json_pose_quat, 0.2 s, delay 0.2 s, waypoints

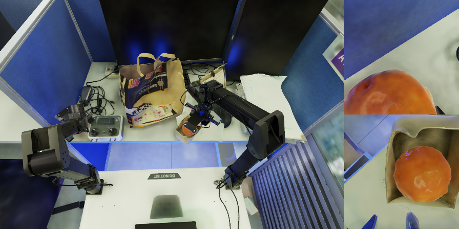R 253 -167 119, 4 1 -100, 66 75 3, 26. L 283 444 36, 40 54 -75, 81 -59 0, 83. Camera -193 -13 838, 56 -3 -83, -3 -100 2
{"right": {"position": [0.253, -0.167, 0.119], "rotation": [0.016, 0.354, 0.935, 0.009], "gripper": 0.026}, "left": {"position": [0.283, 0.444, 0.036], "rotation": [0.160, -0.833, -0.423, -0.319], "gripper": 0.083}}

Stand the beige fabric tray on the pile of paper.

{"right": {"position": [0.246, -0.176, 0.115], "rotation": [0.008, 0.356, 0.934, -0.019]}, "left": {"position": [0.272, 0.435, 0.049], "rotation": [0.165, -0.834, -0.423, -0.313]}}
